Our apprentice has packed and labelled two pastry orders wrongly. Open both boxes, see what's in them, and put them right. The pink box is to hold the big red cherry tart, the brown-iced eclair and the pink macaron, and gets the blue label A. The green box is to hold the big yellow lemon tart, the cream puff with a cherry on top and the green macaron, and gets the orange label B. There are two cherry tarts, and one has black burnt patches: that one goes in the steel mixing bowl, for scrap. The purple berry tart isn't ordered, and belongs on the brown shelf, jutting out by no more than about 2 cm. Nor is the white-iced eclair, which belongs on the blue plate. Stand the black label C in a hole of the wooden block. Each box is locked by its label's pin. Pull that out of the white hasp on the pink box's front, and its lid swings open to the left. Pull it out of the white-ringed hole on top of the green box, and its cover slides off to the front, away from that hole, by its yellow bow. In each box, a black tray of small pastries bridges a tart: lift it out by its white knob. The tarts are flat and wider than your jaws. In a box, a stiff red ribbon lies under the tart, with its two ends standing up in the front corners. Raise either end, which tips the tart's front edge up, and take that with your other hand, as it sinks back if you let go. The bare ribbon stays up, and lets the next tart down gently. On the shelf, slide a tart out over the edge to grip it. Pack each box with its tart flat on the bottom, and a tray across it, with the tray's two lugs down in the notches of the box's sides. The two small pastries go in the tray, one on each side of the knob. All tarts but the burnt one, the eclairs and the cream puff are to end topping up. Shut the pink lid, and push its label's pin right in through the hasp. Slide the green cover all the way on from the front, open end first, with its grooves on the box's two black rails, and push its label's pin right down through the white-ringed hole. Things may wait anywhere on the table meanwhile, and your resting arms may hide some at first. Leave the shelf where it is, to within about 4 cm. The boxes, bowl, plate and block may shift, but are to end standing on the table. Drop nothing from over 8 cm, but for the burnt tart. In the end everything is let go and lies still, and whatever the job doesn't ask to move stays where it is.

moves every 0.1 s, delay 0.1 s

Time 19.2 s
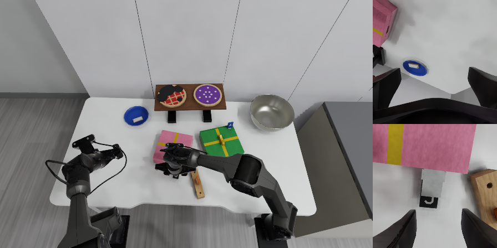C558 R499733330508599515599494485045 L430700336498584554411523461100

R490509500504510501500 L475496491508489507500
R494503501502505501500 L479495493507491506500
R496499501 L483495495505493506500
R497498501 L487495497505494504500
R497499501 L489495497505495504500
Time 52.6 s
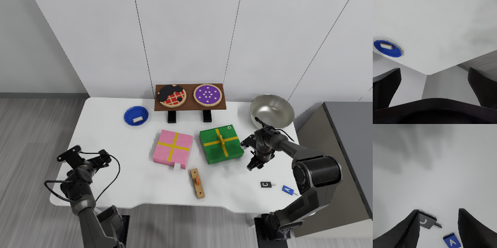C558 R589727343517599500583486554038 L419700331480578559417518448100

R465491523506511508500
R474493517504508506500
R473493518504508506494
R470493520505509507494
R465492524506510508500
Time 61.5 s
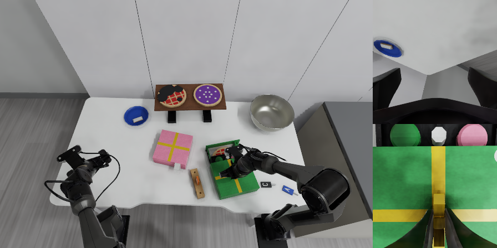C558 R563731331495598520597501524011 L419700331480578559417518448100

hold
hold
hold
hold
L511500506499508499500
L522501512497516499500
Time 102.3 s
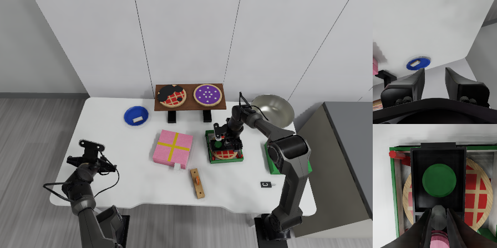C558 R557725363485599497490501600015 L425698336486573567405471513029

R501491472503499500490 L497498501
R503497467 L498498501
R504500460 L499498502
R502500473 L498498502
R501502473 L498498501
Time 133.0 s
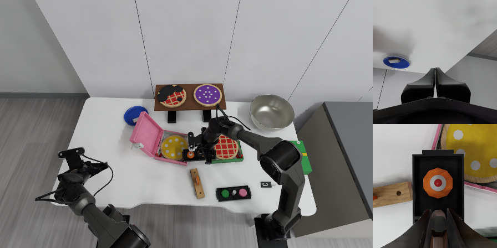C558 R529723349466594499489497599014 L417700329483578560404499474000

R536500483506493503490
R536502482506494502490
R535504482505496502490
R535508482503500501490
R535511483501503501490
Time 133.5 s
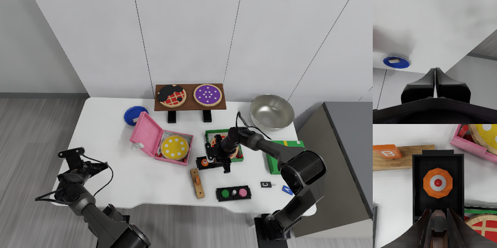C558 R544725341464593501483492598014 L417700329483578560404499474000

R534512483499505501490
R533516483497509500490
R532519484495512500490
R528518486495512500490
R519520490496509500490
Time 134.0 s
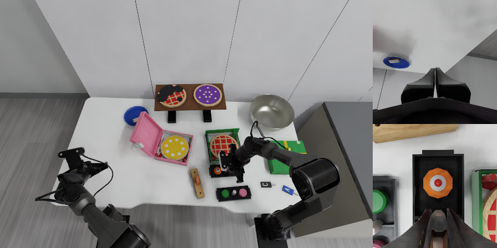C558 R557732334465594500496498600014 L417700329483578560404499474000

R511520493497505500490
R506520496497503500490
R504515496498502500490
R503514497
R502513497
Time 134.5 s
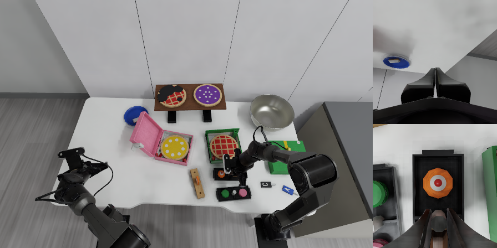C558 R559738334465594501500499600015 L417700329483578560404499474000

R502512497
R502511497
R502511497
R502512497
R502509497
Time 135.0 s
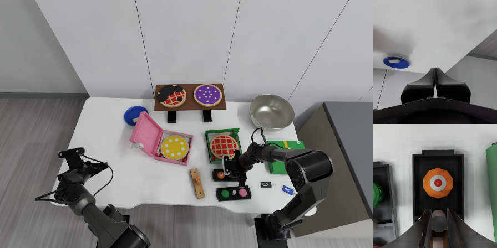C558 R559741334465594501500499600015 L417700329483578560404499474000

R501506498
R500503499499500499490
R500502499499500499519
R500501499500500499519
R501501500500500499513
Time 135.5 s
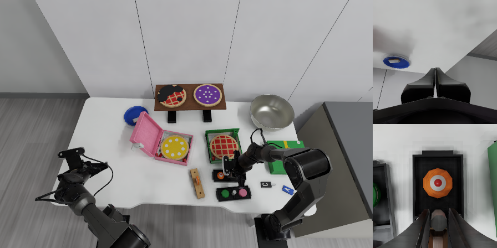C558 R559742334465594501501499600031 L417700329483578560404499474000

hold
hold
hold
hold
hold
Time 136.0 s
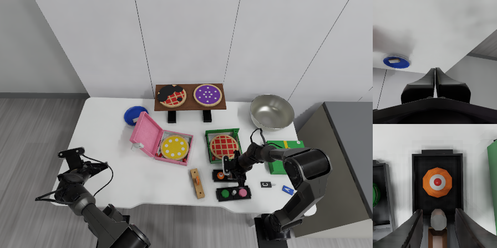C558 R559742334465594501500499600032 L417700329483578560404499474000

hold
hold
R505486499
R510471498499500501500
R505467486500496496505
R498470474500493490505
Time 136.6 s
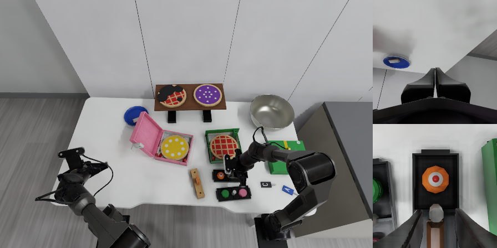C558 R560734333468595502498497600035 L417700329483578560404499474000

R491483463499493484509
R489493461497495483507
R491498468497498486500
R494500474498500488500
R495502478499501490500
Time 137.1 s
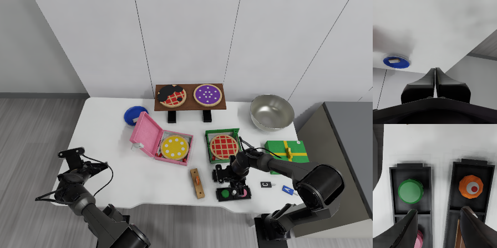C558 R556732321486599498490500600042 L417700329483578560404499474000

R496503481500501491500
R498503484499501492500
R499503486499501492500
R500503488499500493500
R500503489499500494500
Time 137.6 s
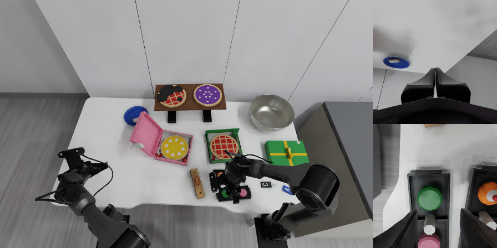C558 R553733315496600500491500600042 L417700329483578560404499474000

R501503490499500495500
R502502492499501496500
R501501496
R500501499500500499500
hold
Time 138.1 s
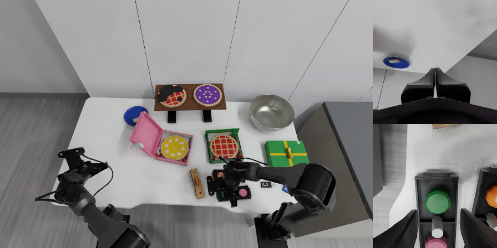C558 R552733313499600500491500600042 L417700329483578560404499474000

hold
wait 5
R505509498499500499507
R508517498498500498507
R507516498
R504515500
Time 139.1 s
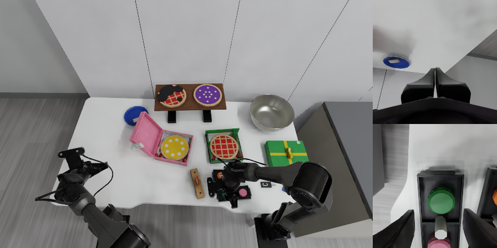C558 R554737312502600498490502600049 L417700329483578560404499474000

R502515501
R502511501
R501510500
R501510500
R501508500
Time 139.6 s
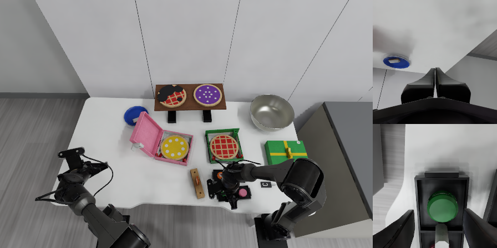C558 R554741312502600498490502600049 L417700329483578560404499474000

R502508500
R502508500
R502508500
R499505501
R496501502501500501500
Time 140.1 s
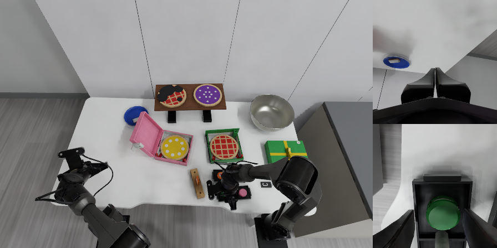C558 R554744312502600498490502600049 L417700329483578560404499474000

R496500502
R496500502501501501495
R497500502501501501495
R497500502501501501492
R497500503501500501492
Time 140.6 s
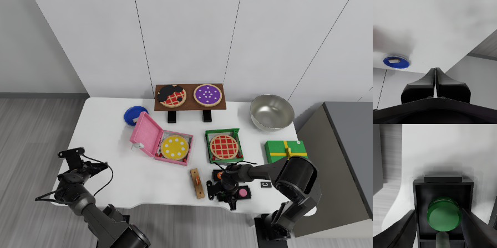C558 R554744312502600498490502600041 L417700329483578560404499474000

R497500504501500502492
R497500504501500502492
R497500503501500502492
R497500503501501502492
R497500503501501501495
